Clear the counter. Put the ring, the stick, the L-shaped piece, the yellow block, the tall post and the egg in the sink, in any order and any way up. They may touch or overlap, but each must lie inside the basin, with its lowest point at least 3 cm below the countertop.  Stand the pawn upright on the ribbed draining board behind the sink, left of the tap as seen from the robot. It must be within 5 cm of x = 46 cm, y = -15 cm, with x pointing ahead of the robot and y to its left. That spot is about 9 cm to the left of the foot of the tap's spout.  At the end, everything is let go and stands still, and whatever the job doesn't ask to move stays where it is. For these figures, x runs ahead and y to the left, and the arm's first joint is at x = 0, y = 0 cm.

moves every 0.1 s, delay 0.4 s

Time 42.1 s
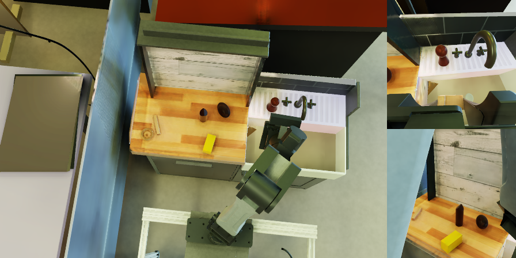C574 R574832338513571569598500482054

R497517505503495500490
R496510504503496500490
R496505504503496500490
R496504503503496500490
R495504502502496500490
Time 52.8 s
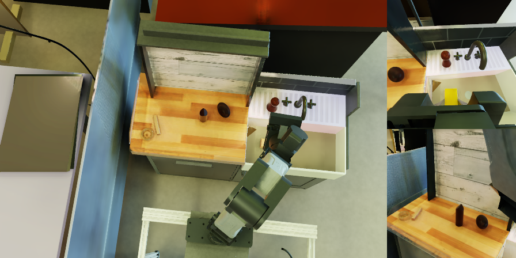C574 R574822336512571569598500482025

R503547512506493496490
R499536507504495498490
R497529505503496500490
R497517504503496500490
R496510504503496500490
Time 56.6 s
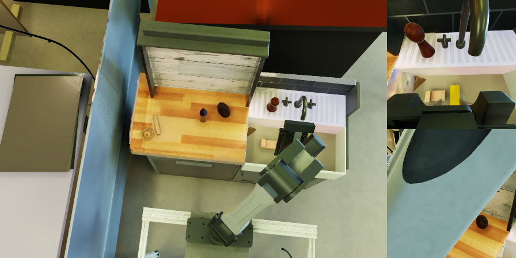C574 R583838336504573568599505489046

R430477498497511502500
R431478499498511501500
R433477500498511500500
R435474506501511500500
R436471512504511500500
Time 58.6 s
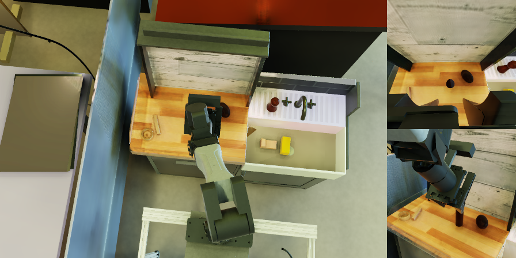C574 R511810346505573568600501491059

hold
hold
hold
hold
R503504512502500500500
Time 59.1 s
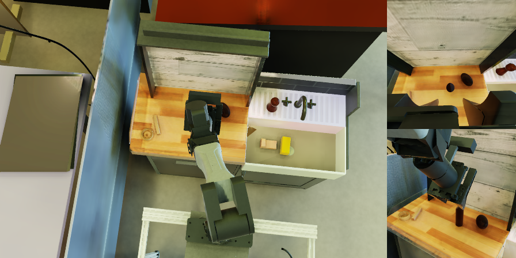C574 R512808348507571570599502489059

R506508525503500501500
R504518532504500501500
R501525534504499501500
R498528524503498501500
R497527516502497501500
R499521509502497501500
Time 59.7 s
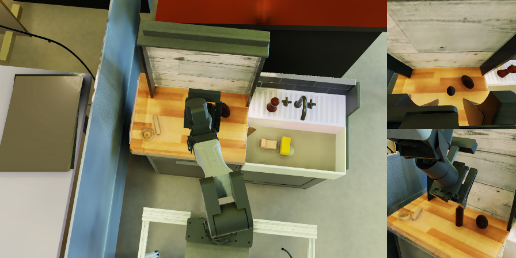C574 R512810352507570571599502488059

R500518505501498500500
R501514501
R502513498499498500500
R501510497
R502509496
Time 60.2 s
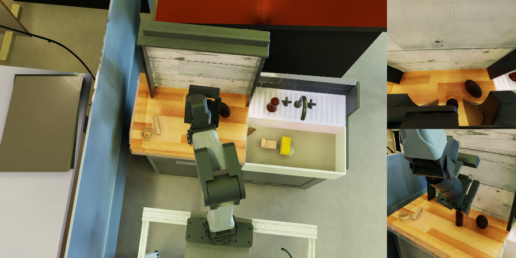C574 R512821358508570571599502487059

R502508495
R502508495
R502508495
R502508494
R502508494
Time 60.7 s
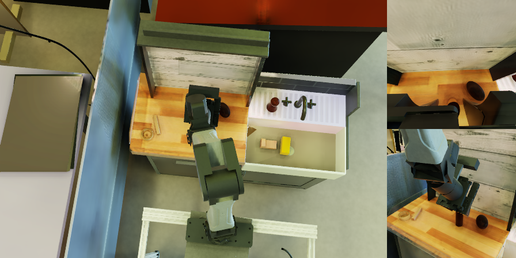C574 R511823359508569572599502488059

R501506494
R501504496
R500502498
hold
hold
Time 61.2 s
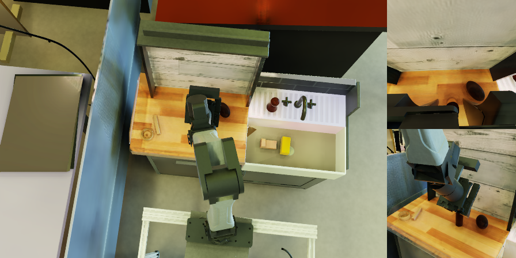C574 R512824359507570571599502489059

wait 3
R500499499500500500460
R500499498499500500460
R500485495498500500460
R500471492498500500476
R500463494499500500478
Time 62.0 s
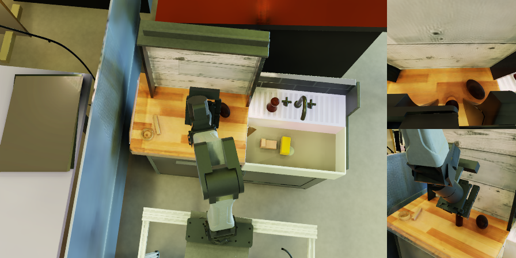C574 R512825358506571571599502489053

R499459500503500501478
R498471503502500501478
R498483502
R498489501
R498489502
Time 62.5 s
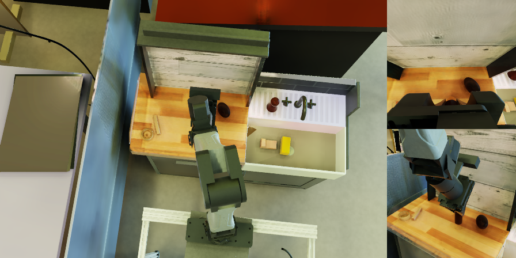C574 R512819356506571570599501489023

R498488504
R498487505
R498487506
R498489505
R498494503
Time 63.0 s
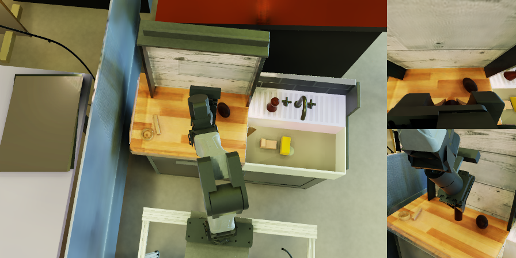C574 R513817355507572569599501489023

hold
R500502498
R501502499
hold
hold
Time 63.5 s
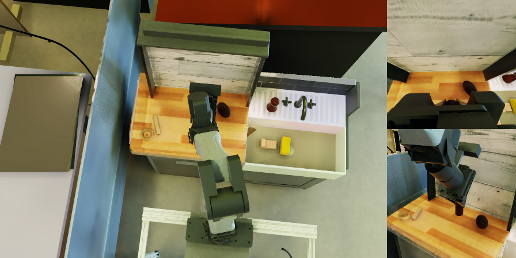C574 R512813357506570571599502490023

R510500494498498499490
R520499488497496499490
R541495486497494499490
R557494486498493498490
R569504488499493497490
R572513490500492497490
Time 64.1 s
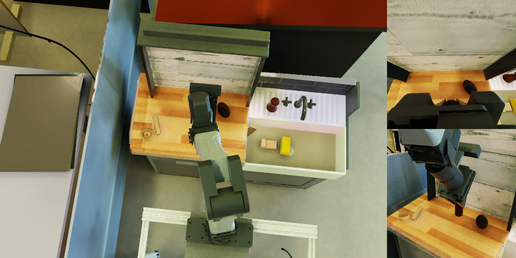C574 R513813356505571570599503490023

R573519492501491496490
R574519497503491496490
R572528500504493495490
R570533505505494495490
R551545508507496494490
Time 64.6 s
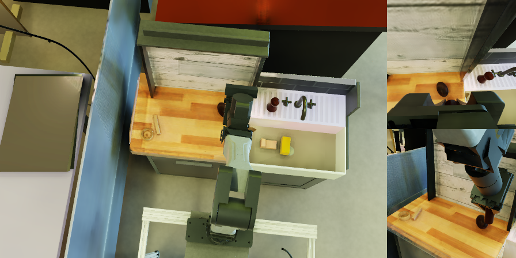C574 R541810353507570571599503488023

R534556507507497494490
R515557505505497496490
R502554502503496497490
R499541500502497498490
R499532500501497498490
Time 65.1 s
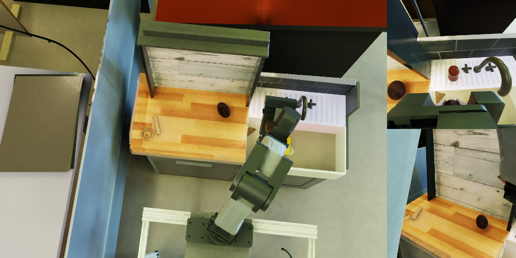C574 R569825350509571570599502485023

R500520501501498498490
R500513502
R502506503502498498490
R503504503502498498490
R502504502
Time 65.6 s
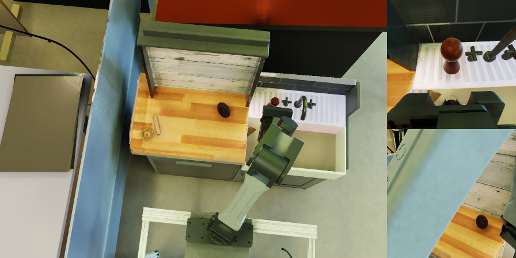C574 R569844349507572569599503487023

R501505501
R500506500
R500505500
R500503500
hold
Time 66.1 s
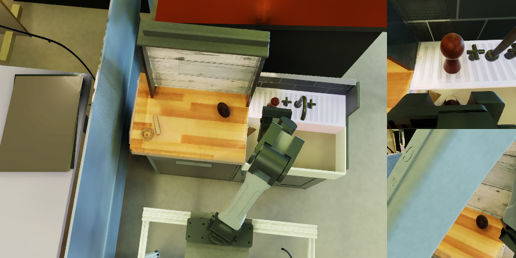C574 R569845349507571570599502488023

hold
hold
hold
hold
hold
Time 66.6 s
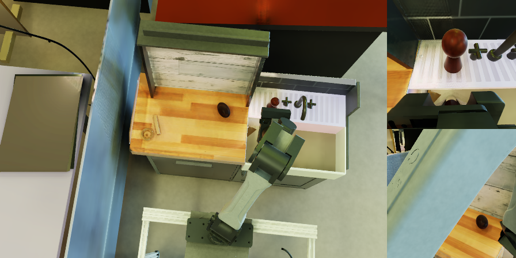C574 R569847349507571570599501489023

hold
hold
R500501499499500500525
R500501499500500500525
R500501499500500500524
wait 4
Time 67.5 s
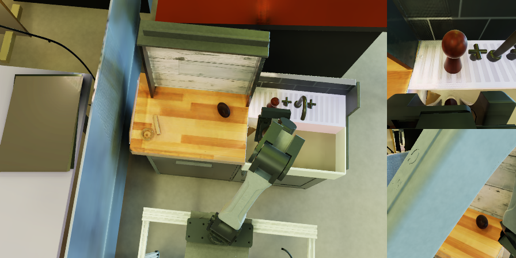C574 R569847349507570571599501489046

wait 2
R495490492497500502500
R491480484494500504500
R487462478492500506500
R486445476492501505500
R479435479493501504500
R469436477493501504500
R452446482495492503516
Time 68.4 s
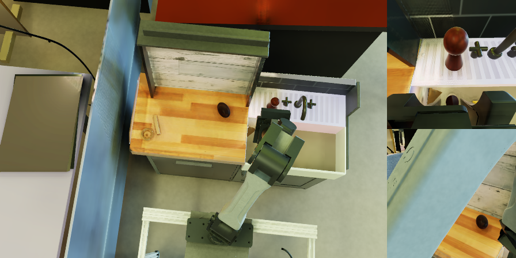C574 R568845347505573569599503489047

R438455488498482501516
R429476493497479501508
R426490496496480502500
R435502508497482501500
R447505519499485500500
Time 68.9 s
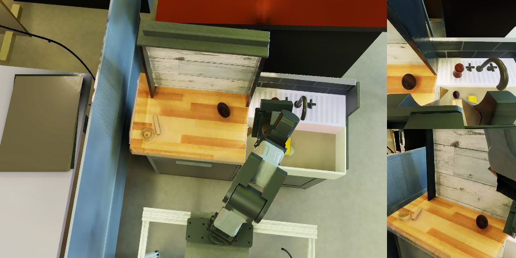C574 R561816346503570571600501494060

R467506519500490500500
R480505520501494500500
R492501516502498499500
R497499513502499499500
R498497509
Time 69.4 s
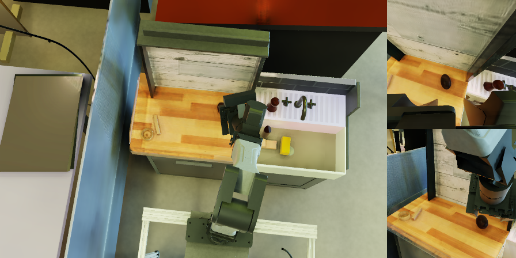C574 R535813350483571569597501523063

R499495507
R498494506
R498493507
R499493507
R498494506
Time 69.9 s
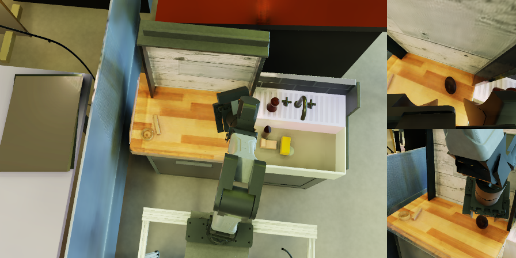C574 R532816353480572567596502526063

R499495505
R500497502
R501498501
R502498501
R501498500
hold
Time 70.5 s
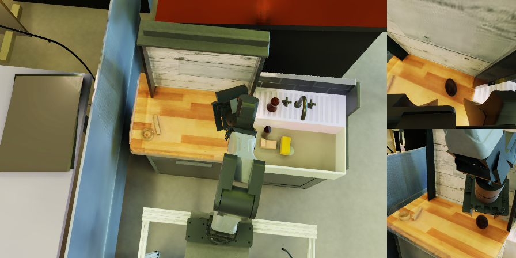C574 R532815354480571568596501527063

hold
hold
R498503510501500500500
R496506521503500500500
R494516529503499500500
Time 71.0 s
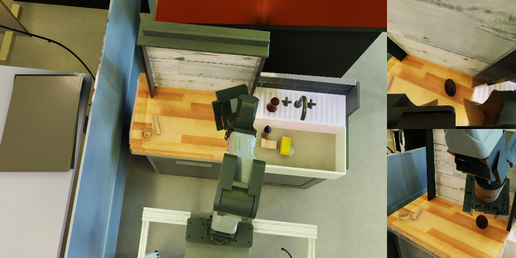C574 R532815354481571568596501526063

R494525529
R496530521
R497529514501499500500
R498524509
R499521507501499500500
R499517504
R499515501499500500500
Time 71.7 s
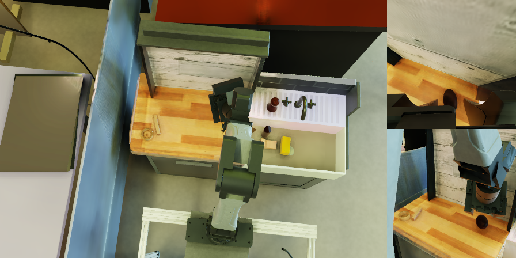C574 R530822363480570568596501528063

R499513499
R499512497
R499510497
R499509497
R499510496
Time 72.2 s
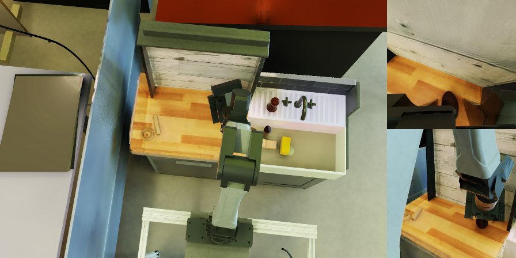C574 R529828364480570568596501528063

R499510495
R499510495
R499509495
R499506495
R499504496
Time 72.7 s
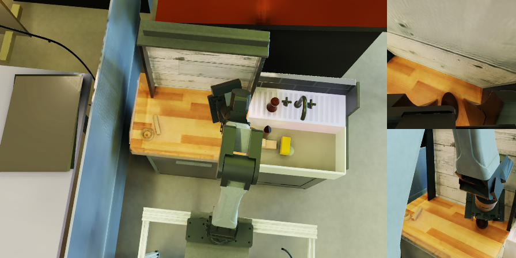C574 R529829365480569569596500528063

R499502497
R499502497
R499501498
R500501498
hold
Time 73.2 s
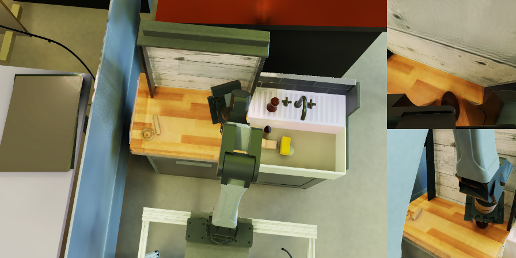C574 R529830364480570568596501528063

hold
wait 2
R500499500499500501460
R500499499499500501460
R501487494497500501460
R501474489495500501464
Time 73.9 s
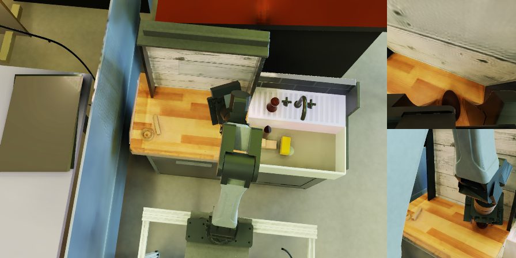C574 R529831364480571568596501528063

R501465492497500501464
R501458501503499500464
R501468506504499500490
R501480505
R501487504
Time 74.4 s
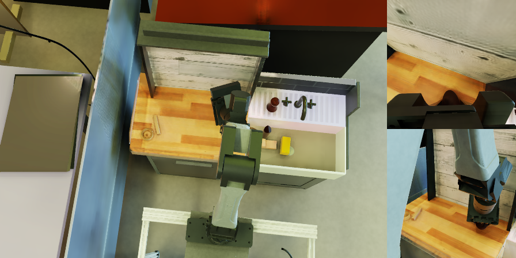C574 R529829361479573565596503528037

R501488504
R501487506
R501486507503499500490
R502486507504499500490
R502488507504499500490
